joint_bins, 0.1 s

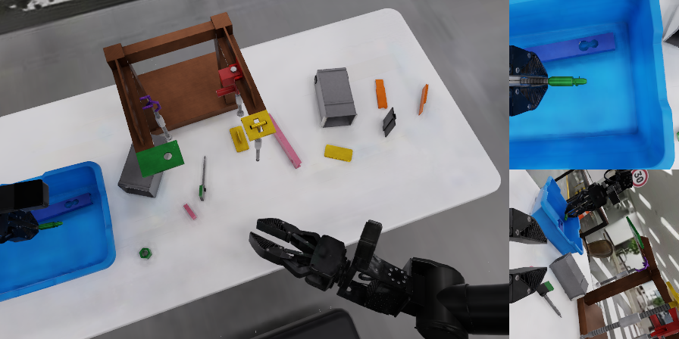R joints -19 -50 87 -97 -57 -42 -6, 346 -33 131, 70 71 -12, 61 -67 -42, 28. L joints -52 49 -61 -65 -20 4 -73, 513 404 87, 3 0 -100, -99 13 -3, 8. Camera 227 17 817, 33 -11 -94, -32 -95 0

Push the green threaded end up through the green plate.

128 128 128 128 128 128 128 70 127 133 130 118 129 133 122 0
